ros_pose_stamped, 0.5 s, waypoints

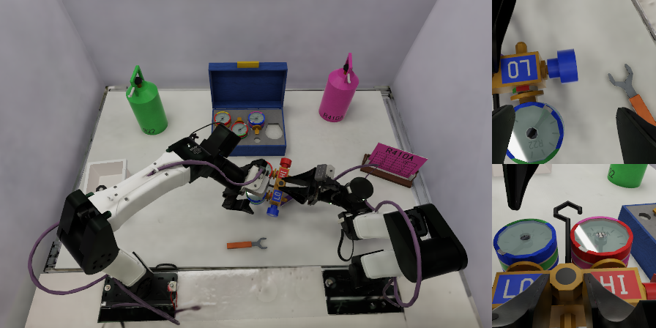R 238 -102 157, 29 95 9, 94 -30 16, 22. L 181 -18 190, -27 -76 -58, -89 43 -14, 71. Camera -173 20 939, 52 -1 -85, -2 -100 0
right_pose: {position: {x: 0.2378, y: -0.1021, z: 0.1574}, orientation: {x: -0.508, y: -0.445, z: -0.626, w: 0.390}}
right_gripper: {position: 0.0219}
left_pose: {position: {x: 0.1810, y: -0.0178, z: 0.1900}, orientation: {x: 0.446, y: -0.770, z: 0.294, w: 0.349}}
left_gripper: {position: 0.0711}

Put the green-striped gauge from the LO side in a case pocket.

right_pose: {position: {x: 0.2349, y: -0.0994, z: 0.1612}, orientation: {x: -0.499, y: -0.452, z: -0.626, w: 0.393}}
right_gripper: {position: 0.0000}
left_pose: {position: {x: 0.2178, y: -0.0041, z: 0.1772}, orientation: {x: 0.515, y: -0.744, z: 0.311, w: 0.291}}
left_gripper: {position: 0.0708}
